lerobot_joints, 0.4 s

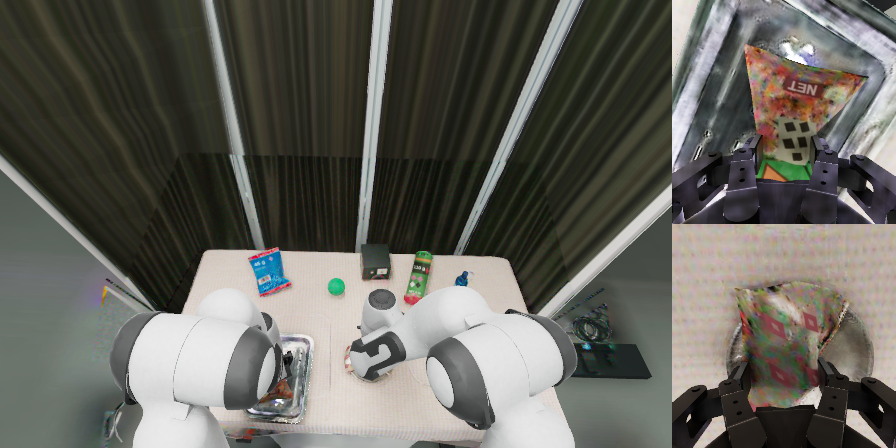R joints 12 17 12 -145 -11 161 76, 411 -58 33, -1 -1 -100, -100 -4 1, 56. L joints -14 7 9 -168 -11 175 113, 321 239 25, 0 0 -100, -47 88 0, 40. Camera -58 32 1149, 67 5 -74, 9 -100 2
{"right_j1.pos": 11.8, "right_j2.pos": 17.4, "right_j3.pos": 11.5, "right_j4.pos": -144.9, "right_j5.pos": -11.2, "right_j6.pos": 161.4, "right_j7.pos": 76.1, "right_grip.pos": 66, "left_j1.pos": -14.4, "left_j2.pos": 7.1, "left_j3.pos": 9.4, "left_j4.pos": -168.1, "left_j5.pos": -11.3, "left_j6.pos": 174.6, "left_j7.pos": 112.8, "left_grip.pos": 47}

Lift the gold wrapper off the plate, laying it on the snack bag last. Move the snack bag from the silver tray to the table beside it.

{"right_j1.pos": 8.6, "right_j2.pos": 9.8, "right_j3.pos": 14.5, "right_j4.pos": -147.4, "right_j5.pos": -6.6, "right_j6.pos": 156.5, "right_j7.pos": 70.1, "right_grip.pos": 66, "left_j1.pos": -19.8, "left_j2.pos": -3.2, "left_j3.pos": 18.1, "left_j4.pos": -168.3, "left_j5.pos": 3.9, "left_j6.pos": 165.0, "left_j7.pos": 99.8, "left_grip.pos": 47}
